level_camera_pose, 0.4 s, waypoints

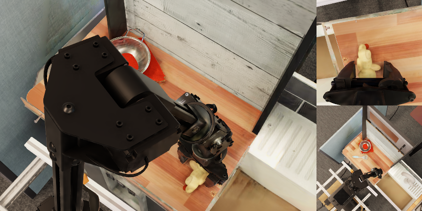R 69 643 208, 1 100 1, -70 0 71, 50. Camera 660, 0 89 45, 100 0 0
R517661302501600501430500571050

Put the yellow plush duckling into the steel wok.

R517661302501600501429500571014
